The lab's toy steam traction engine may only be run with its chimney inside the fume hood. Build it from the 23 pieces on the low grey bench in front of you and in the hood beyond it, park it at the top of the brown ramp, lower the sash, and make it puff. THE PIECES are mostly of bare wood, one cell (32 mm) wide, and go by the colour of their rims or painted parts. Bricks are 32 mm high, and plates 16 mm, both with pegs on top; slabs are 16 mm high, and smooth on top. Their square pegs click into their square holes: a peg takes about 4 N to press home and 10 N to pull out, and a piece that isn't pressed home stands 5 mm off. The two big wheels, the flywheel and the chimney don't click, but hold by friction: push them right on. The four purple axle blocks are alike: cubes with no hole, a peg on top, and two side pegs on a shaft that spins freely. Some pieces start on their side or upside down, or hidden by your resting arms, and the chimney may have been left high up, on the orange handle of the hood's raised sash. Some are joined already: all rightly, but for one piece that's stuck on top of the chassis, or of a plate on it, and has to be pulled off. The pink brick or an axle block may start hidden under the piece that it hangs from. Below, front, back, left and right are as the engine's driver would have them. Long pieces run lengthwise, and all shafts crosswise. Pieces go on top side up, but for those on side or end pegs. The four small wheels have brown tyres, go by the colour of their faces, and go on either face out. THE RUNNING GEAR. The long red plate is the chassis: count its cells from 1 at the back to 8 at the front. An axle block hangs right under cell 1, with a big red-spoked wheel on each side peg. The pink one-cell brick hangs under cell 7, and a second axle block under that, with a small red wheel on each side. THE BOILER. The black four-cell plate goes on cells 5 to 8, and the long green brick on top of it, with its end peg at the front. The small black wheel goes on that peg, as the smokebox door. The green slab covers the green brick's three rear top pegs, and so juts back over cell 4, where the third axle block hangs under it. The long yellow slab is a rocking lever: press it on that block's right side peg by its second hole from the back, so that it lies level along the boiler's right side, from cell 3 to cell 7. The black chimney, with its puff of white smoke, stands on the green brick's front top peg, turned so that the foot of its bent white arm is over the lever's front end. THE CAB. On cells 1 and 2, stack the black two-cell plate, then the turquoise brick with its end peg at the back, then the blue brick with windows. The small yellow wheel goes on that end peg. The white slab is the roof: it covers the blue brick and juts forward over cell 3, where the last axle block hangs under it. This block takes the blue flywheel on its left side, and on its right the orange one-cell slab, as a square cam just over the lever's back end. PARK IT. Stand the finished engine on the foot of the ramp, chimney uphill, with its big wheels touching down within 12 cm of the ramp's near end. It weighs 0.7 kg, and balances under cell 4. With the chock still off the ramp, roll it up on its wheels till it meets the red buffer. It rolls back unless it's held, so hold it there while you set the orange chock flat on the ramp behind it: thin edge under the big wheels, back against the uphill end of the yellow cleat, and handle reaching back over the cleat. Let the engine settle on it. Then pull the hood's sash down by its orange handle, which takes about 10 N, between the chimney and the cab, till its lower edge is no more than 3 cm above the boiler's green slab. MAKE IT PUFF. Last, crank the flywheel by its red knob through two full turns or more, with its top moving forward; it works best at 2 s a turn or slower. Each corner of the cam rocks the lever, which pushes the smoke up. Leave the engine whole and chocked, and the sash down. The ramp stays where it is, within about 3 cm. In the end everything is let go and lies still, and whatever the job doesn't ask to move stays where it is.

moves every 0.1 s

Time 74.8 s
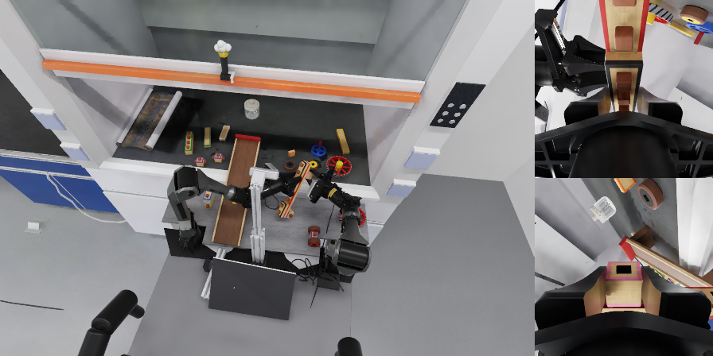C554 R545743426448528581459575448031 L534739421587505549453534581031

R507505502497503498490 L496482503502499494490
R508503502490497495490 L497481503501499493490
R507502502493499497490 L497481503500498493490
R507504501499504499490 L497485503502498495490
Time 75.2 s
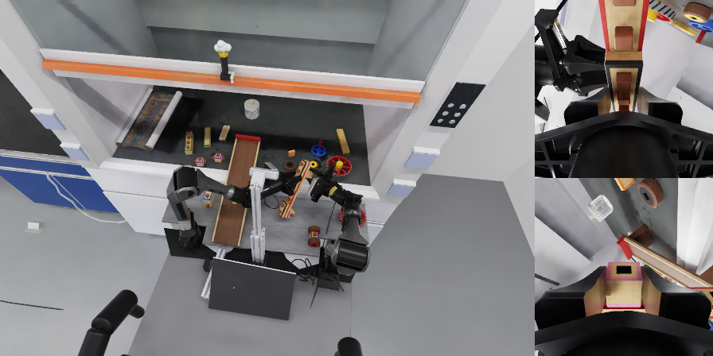C554 R545741426446530578463575445031 L534738421587503549454537581031

R506507501500506500490 L497489503504499497490
R507509501499506500490 L497490503503499497490
R507510501497505500490 L498491503502499497490
R508511500497505500490 L498492502501499497490
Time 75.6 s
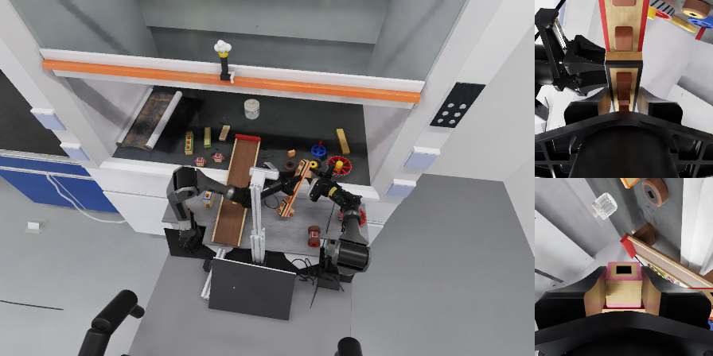C554 R545741427446528580462576448031 L534737422587503549453535581031

R508512500496505500490 L499492502
R508512500496505500490 L499493502
R508511500496505500490 L499493502
R507510500496504500490 L499493502
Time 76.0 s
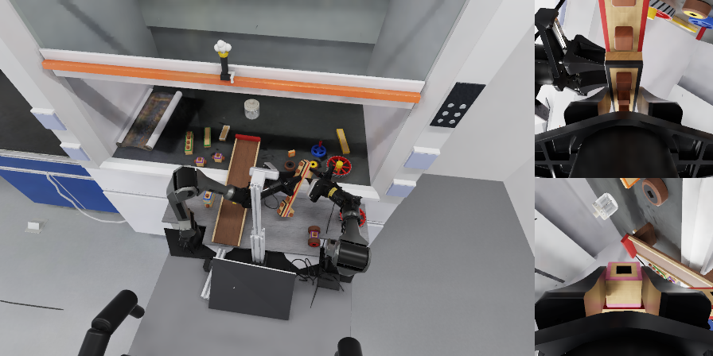C554 R545741426447527580461576448031 L534737421587503549454534582031

R506509501497503499490 L499493503
R506508501497503499490 L499493503
R505506501498502498490 L499494503
R505505501499502498490 L499494502
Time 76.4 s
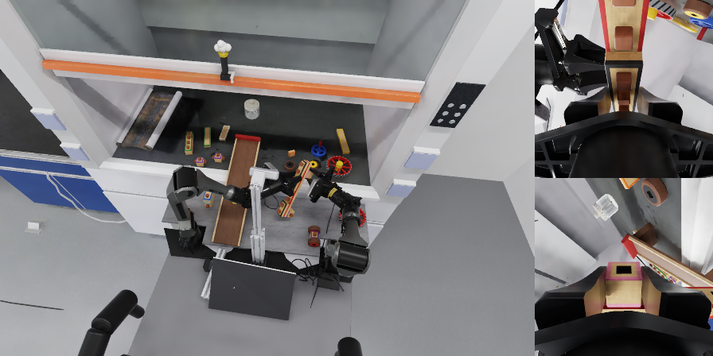C554 R545741426447527580460575448031 L534737421587503548454534582031

R504505501 L499494502
R504505501 L499495502
R504505502 L499495501
R504505502 L499495501
R504505502 L499495501
R504505501 L499495501
R505505501 L499496501
R504505502 L500496501
R504506502 L500496501
R504506502 L500496501
R505506502 L500497501
